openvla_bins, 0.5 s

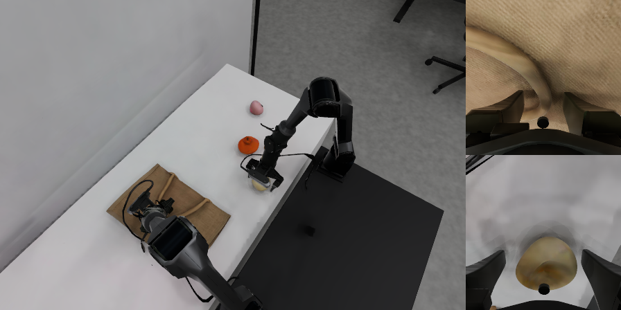R 114 107 1096, -15 67 73, 81 50 -29, 98. L -271 213 1010, -17 13 98, -69 70 -21, 47. Camera 1021, 0 -51 -86

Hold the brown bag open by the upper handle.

128 128 128 129 128 129 147 125 125 127 130 126 130 26
